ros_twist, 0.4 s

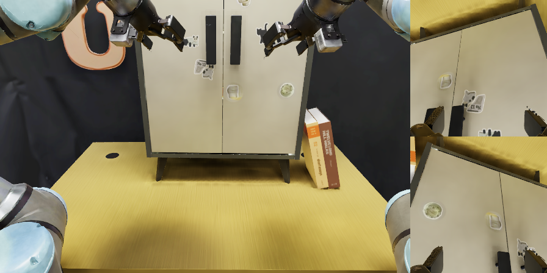R 388 -149 496, 73 28 -62, -36 93 0, 88. L 392 141 513, 73 -30 -62, 38 93 0, 87. Camera -361 7 591, 92 5 -40, 4 -100 -2

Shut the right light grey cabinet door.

finished: true
